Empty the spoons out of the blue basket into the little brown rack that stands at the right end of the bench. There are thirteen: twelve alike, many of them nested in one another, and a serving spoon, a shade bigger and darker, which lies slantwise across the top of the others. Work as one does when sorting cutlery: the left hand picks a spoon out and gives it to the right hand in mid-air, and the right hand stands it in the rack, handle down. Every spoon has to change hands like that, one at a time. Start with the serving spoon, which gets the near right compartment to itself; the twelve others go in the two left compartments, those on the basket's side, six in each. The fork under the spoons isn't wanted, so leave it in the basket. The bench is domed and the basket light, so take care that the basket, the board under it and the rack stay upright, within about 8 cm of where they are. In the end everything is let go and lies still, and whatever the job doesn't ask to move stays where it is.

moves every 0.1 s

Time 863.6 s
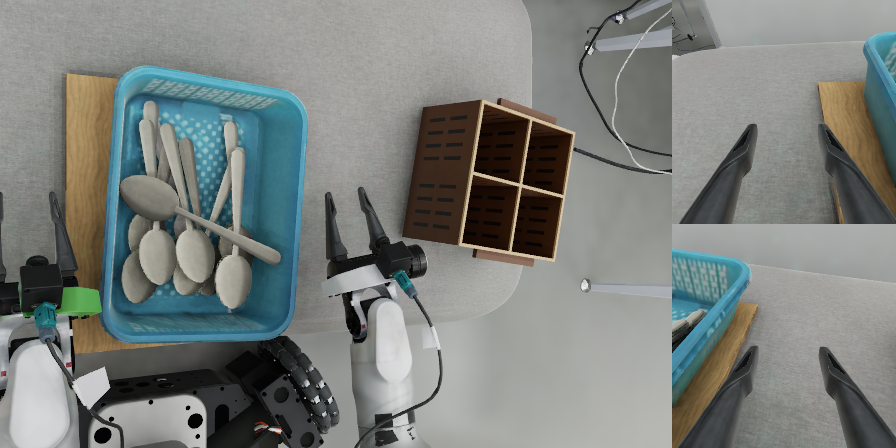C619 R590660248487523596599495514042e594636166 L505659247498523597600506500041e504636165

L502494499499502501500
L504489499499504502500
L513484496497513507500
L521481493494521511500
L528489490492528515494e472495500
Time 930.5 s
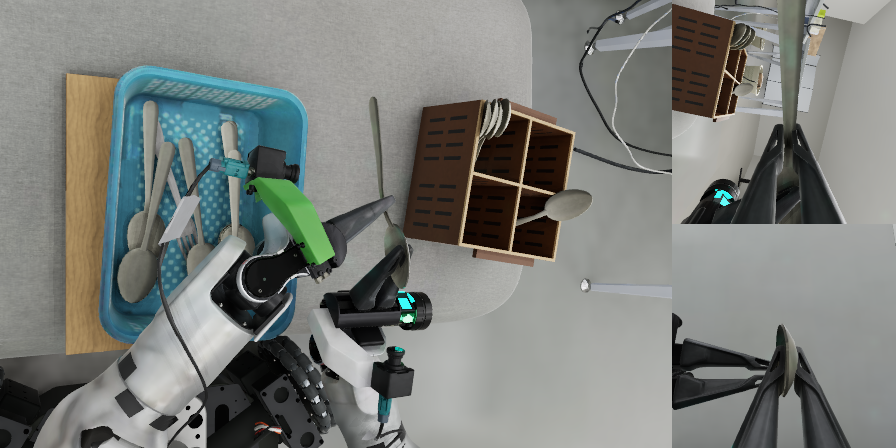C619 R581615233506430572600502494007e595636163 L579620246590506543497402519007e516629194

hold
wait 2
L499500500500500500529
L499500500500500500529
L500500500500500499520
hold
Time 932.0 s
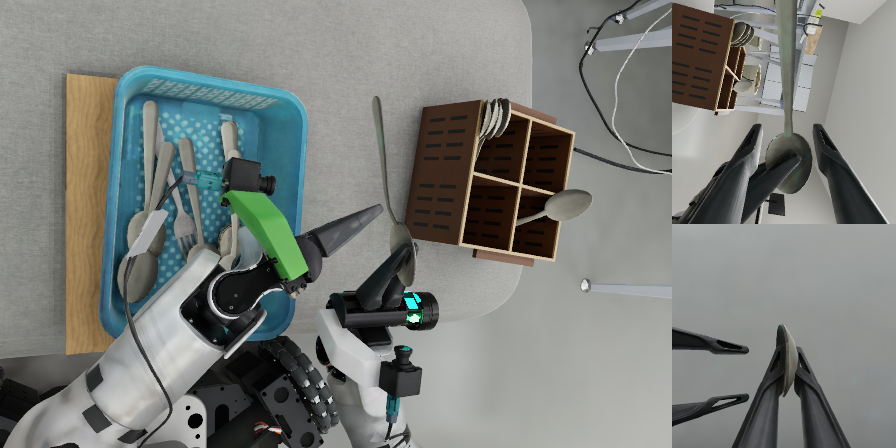C619 R584614234505436576600501495007e598635162 L572619243590505543497402517035e509630193

R529488505478498492493 L487505488510503508500
R540484508471500490493 L501510488518506514500
R548481511465504488493 L511516488524509521500
R554479516463508489493 L513525487524512528500
R558478522462512489493 L511533487523512532500
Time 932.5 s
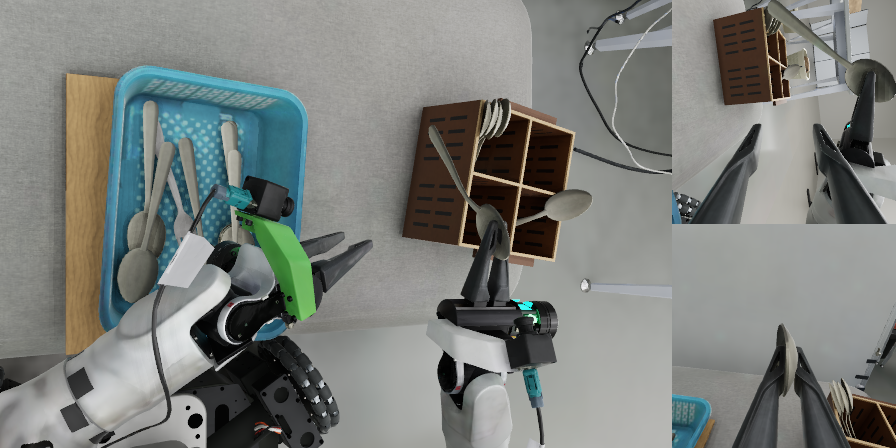C619 R606607241505486599598484493007e618626161 L575628236591524533532408478035e502627197

R562478530461516492493e542471549 L502540491518510537500
R566477536460520495493e539461562 L494544495513507541500
R569477543461524500493e532450570 L484542500507501542500
R570476546464526503493e519442570 L476540503504495542500
R556479538473521505493e505451556 L471531505502488537500
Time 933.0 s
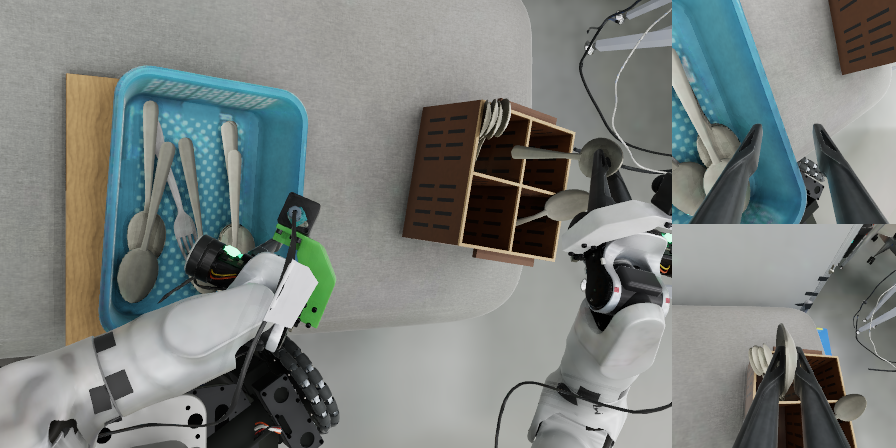C619 R635601259534547581593473476007e632609187 L570648235559572536580454460035e504624201

R544484531479517507493e494460546 L463531504498479539500e537529460
R523489517490510504493 L460527504497476535500e536523461
R507494507498503502493 L460523503496474532500e533517466
R502499502 L469517500496479523500e526511473
L480510497496486514500e518507481
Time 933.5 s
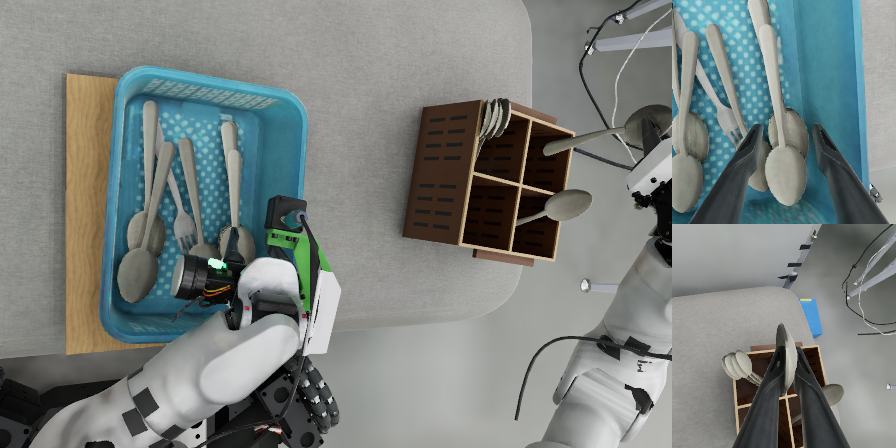C619 R644598265541560569591475468007e630599198 L558655237519587546598488482035e514631190

L493504497497494504500
Re503496498
Re503496498
hold
hold
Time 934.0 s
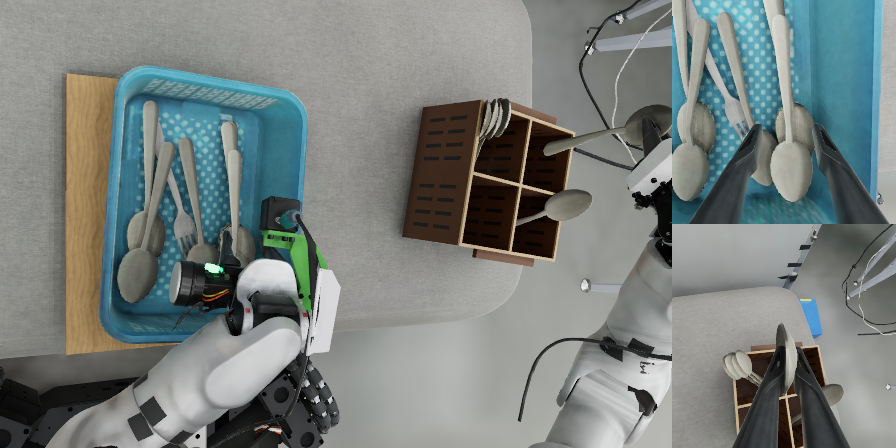C619 R644598265541559569591475468007e631598198 L557656236516588545598489485035e516631188

hold
hold
hold
hold
hold
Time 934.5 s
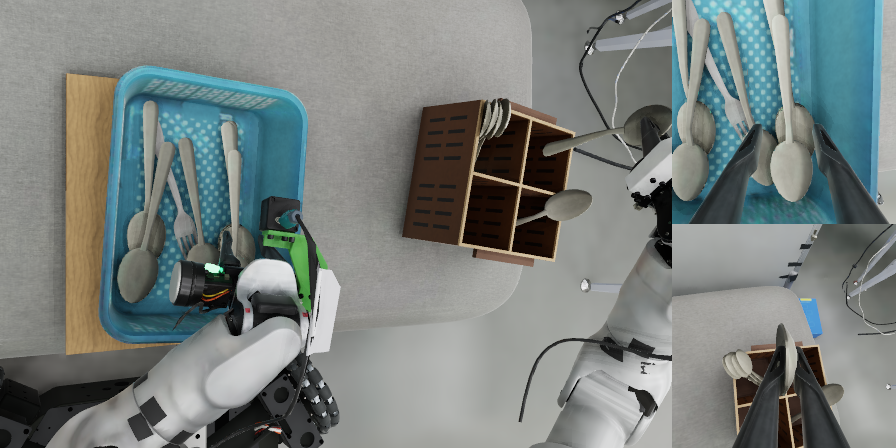C619 R644598265541560569591474468007e631599197 L557656236516588545598489485035e516631188

R500503500500501499493 L501505500499500500481
R500506500 L501510500498499500481
R498520500498504497493 L502519499496499501490
R496532499497507495493 L503527499495498501500
R494546499496508493493 L502522499496499500500
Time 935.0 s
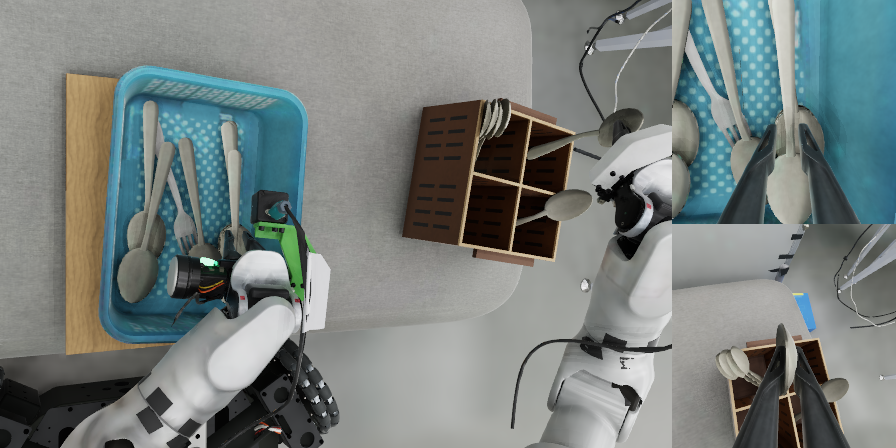C619 R643608265550558564587468461007e629603197 L558665236514590541599490488016e519631187

R494554500496510492493 L502516499
R494554500496510493493 L502511500e505499498
R495551499496509493493 L501508499
R496539499497507495493 L500504499499500500484
R497528500498504497494 L501501499499500500484
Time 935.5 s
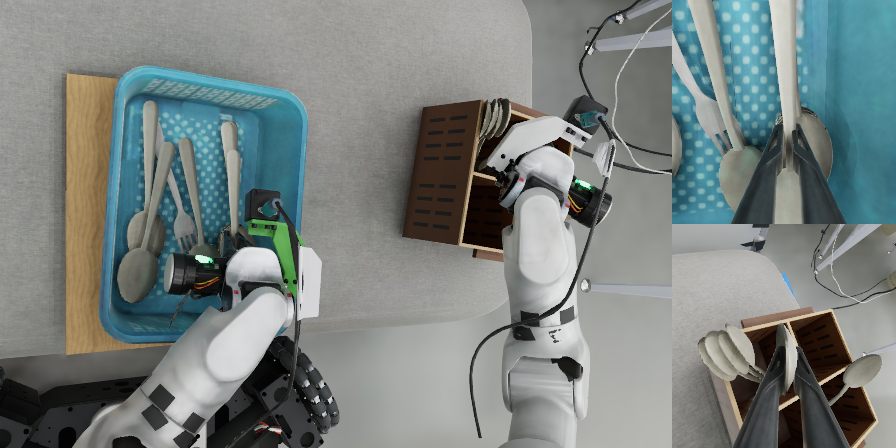C619 R641631265566554552575456450007e623612198 L558669236514591540599490489007e520631187

R499518500e486515501 L501500500500500500494
R499513499e487514499 L500500500500500500494
R499509499 L500500500500500500494
R500503499
R500501499499500500514 L500495500
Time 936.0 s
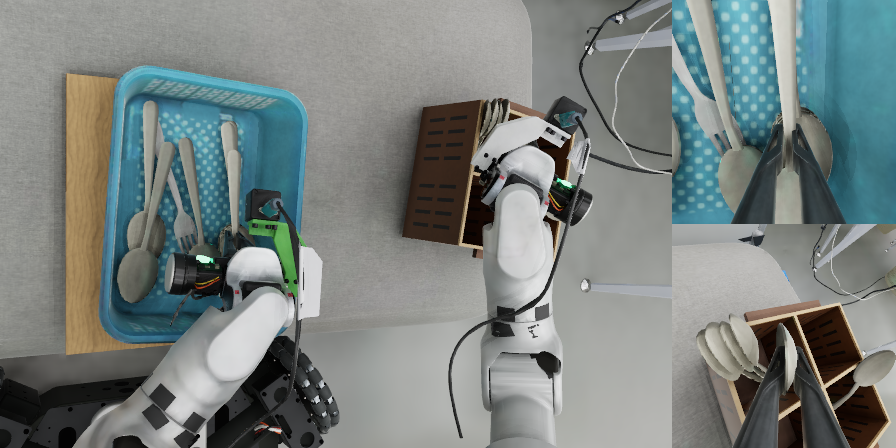C619 R641636265567554551574456450008e619617198 L559669236514591539599490489007e520631187

R500501500499500500514 L500490500501500499494
R498499499500500500510e492507499 L500480502502500497494
R497497497e492509498 L499474501502500496494
R489492491 L499478501503500497494
R483483487 L499486501
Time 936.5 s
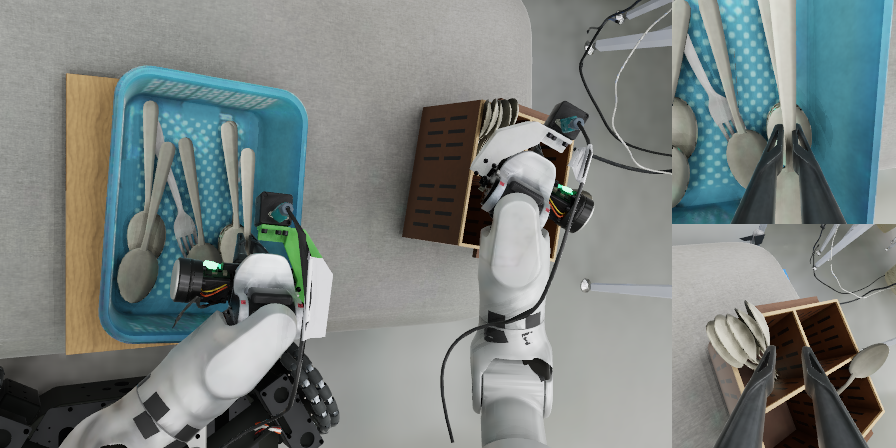C619 R637632263567554551574456450019e617619197 L559659236519589541598485488007e518631187

R485484488 L499493501
R488487490e493508496 L499498501e504501496
R494493494e489510498 Le504501495
R498501498
hold
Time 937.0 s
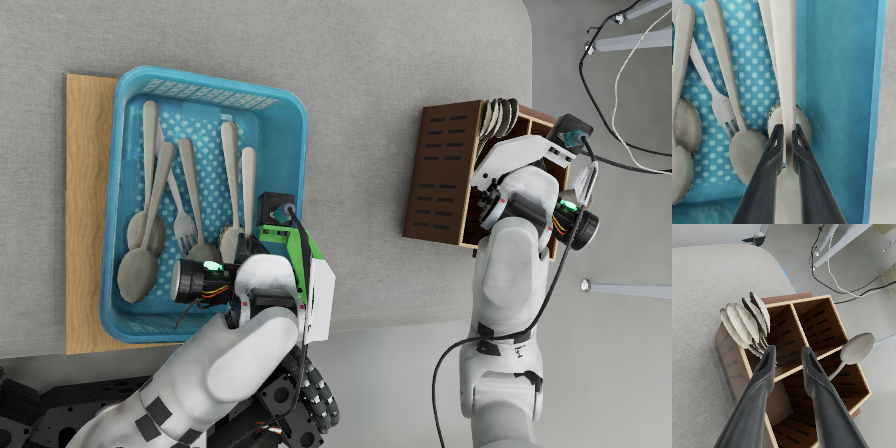C619 R633628260567554551574456450019e616621195 L559658236519589542598485488007e519632186

hold
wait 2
L501498501500499498494
L502496501500499495494
L508487503499497485494
R499500500e491505500 L512479506499495476494
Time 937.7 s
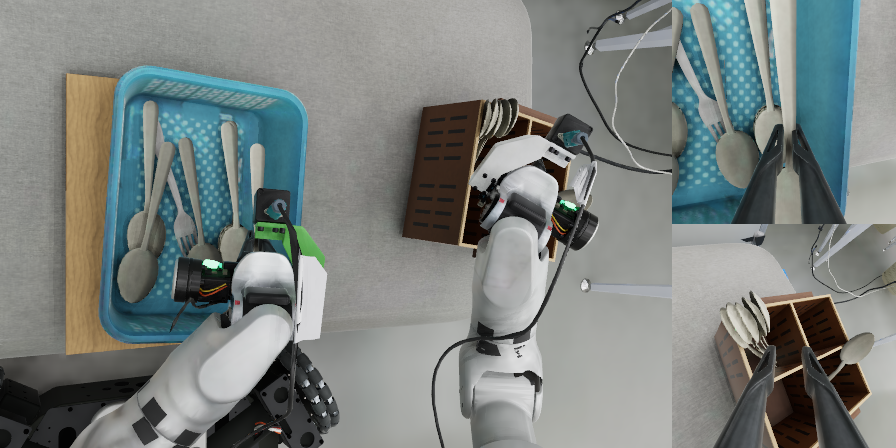C619 R633628260567554551574455450019e616622195 L561654237532585542595469492007e519632186

R496504504502493497511e491509496 L516471508498493467494
R492509507504487496511 L519465509497492462494
R480515509508476494506 L518463511498492461494
R469519511513466493500 L518462511498492460494
R456520502518463498500 L518462511497491460494
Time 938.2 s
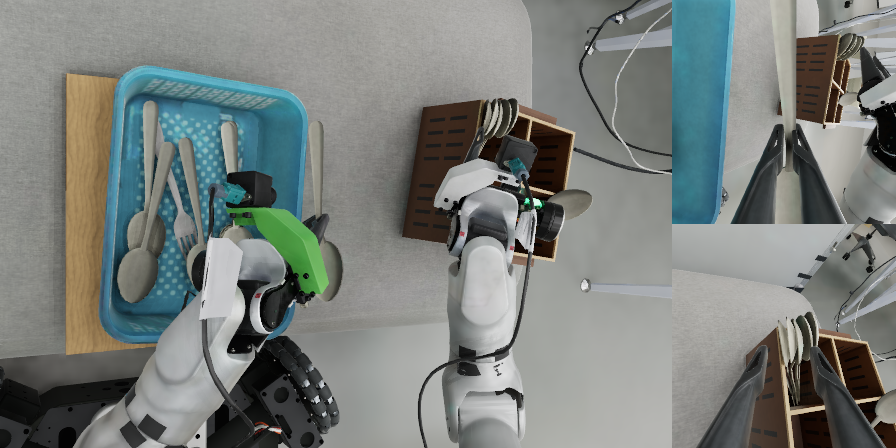C619 R625633264548539579584454472030e615626188 L570637242573551546556417505007e519632186

R447518494521463503500 L518462511497492460494
R443511483524468508500 L515468509498493465494
R443503475526473514500 L513473508498494471494
R449494467529480517500 L509483505499497482494
R455487461531486520500 L505491502500498491494
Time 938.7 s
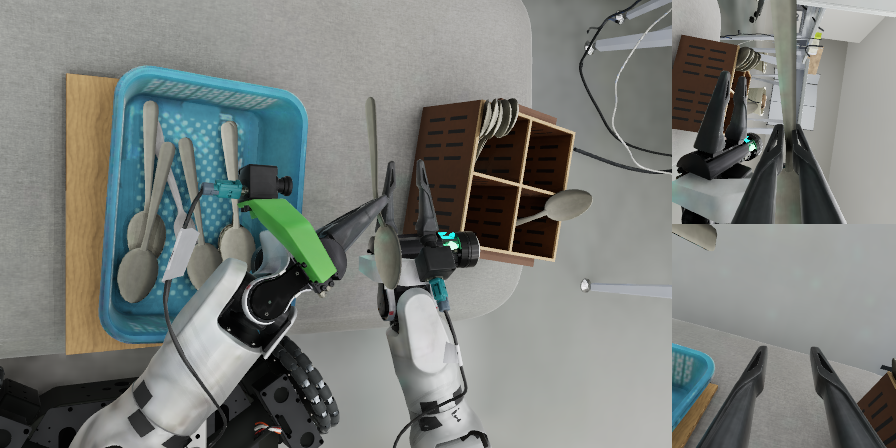C619 R593634253491486599597478506030e608633170 L578620246584505554498401512007e519631188

R464482456532495520500 L502496501499499496494
R472479453532501520500 L501500500
R479480453529506516500 Le490499507
R484483454526511513500 Le488499509
R489489467518509508500
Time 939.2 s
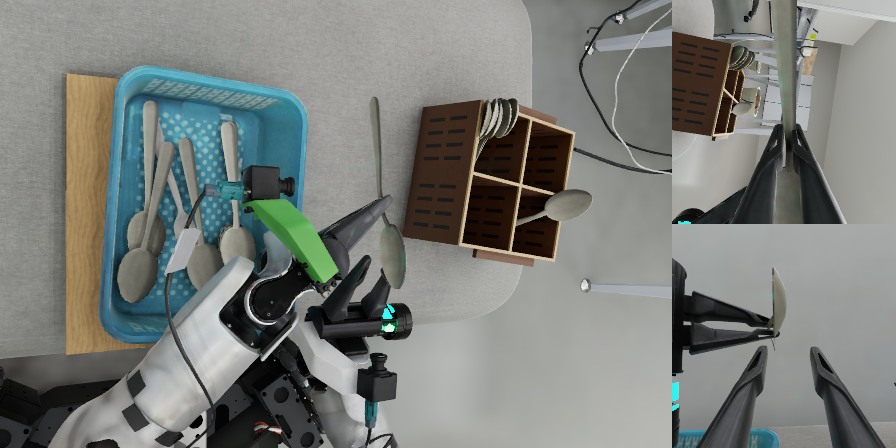C619 R580624229509435576600506494030e594635159 L578620246584503555495401513007e517630190

R493494481510505504500
R497497491504502502500
R499499498 Le488497509
Re504501503 Le488497509
Re504501503
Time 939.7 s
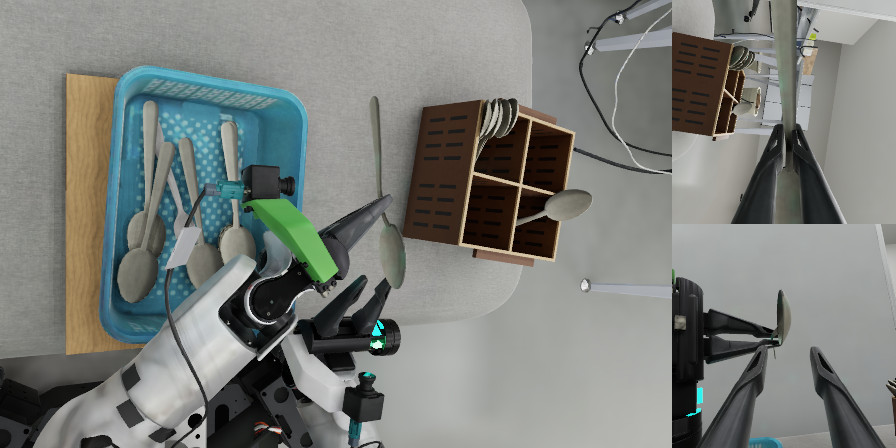C619 R579624225513432572599509491030e592635157 L578620246584504555496401513007e515630192

R500497500
R500498500
hold
hold
hold
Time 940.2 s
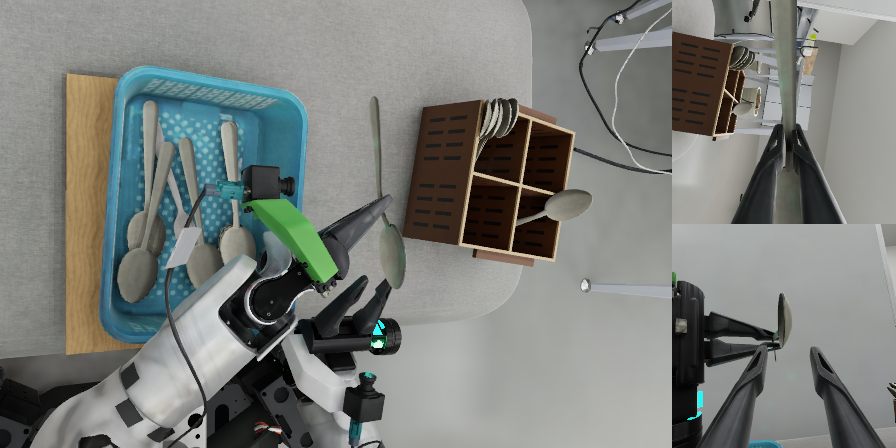C619 R579623225513431572599509491030e592635158 L578620246584504555496401513007e515630192

hold
hold
hold
R501495505501501501500
R501491509501501502500
R503485515501501504500
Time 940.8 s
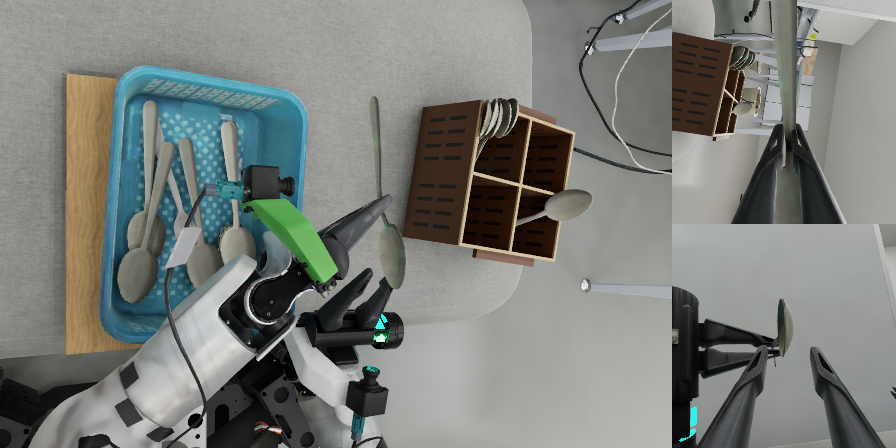C619 R579620228515431571599511491030e591635159 L578620246584504555496401513007e514630192

R504480520501501504500
R503485514
R502492506
R501497503500501500469
R500499501500501500469
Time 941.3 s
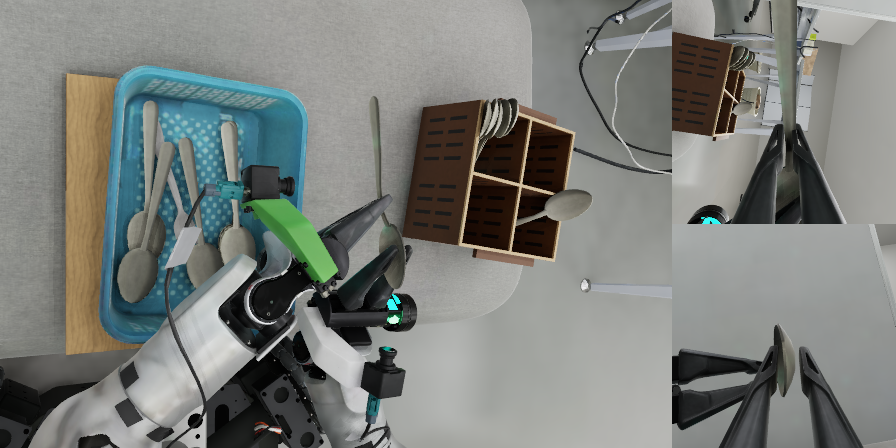C619 R581615233517431570598514490012e591636163 L578620246584504555496401513007e514630192

R500500500500500500484
R500500500500500500493
R500500500500500500493
R500500500500500500493
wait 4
L500500500500500500529
L500500500500500500529
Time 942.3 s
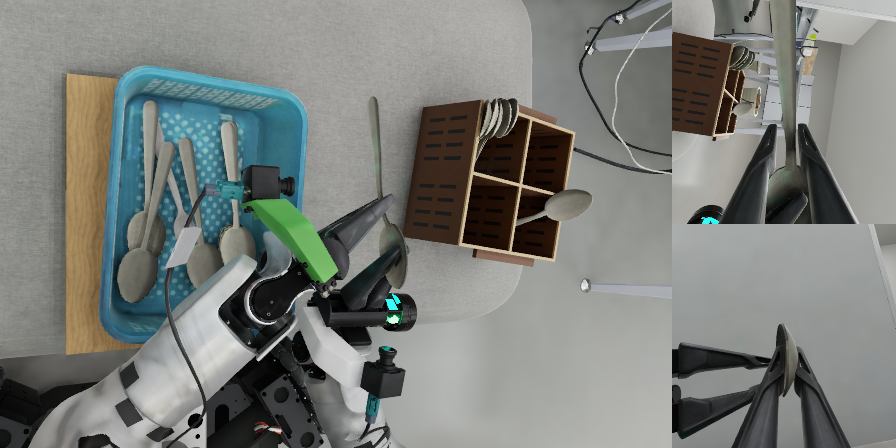C619 R581615233518431570598514489007e591636163 L578620246584504555496401513024e514630192

L500500500500500500520
hold
hold
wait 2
L499500499
L498500499
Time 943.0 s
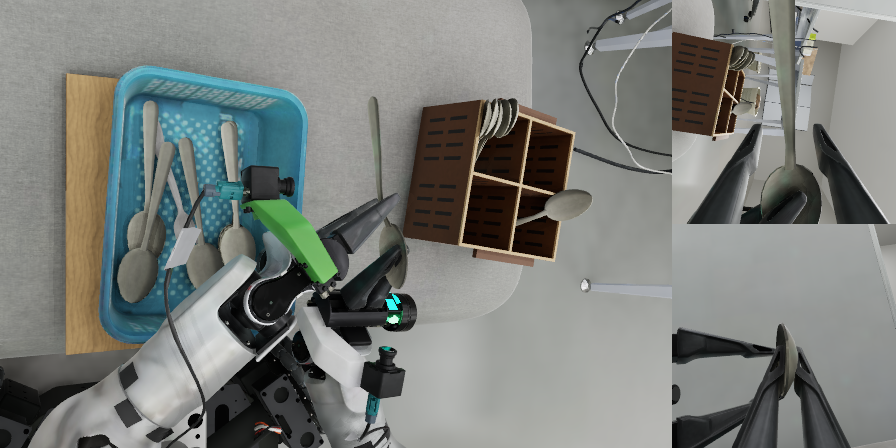C619 R581615233518431570598514489007e591636163 L578620246584503555496401513035e514630192

R503499501498499500493 L487499491
R505498501496498499493 L476499484e472507491
R517492503487496495493 L476500486507500500500e469504492
R528487505478494492493 L481500489513501501500
R540483508472496489493 L486503492522502504500
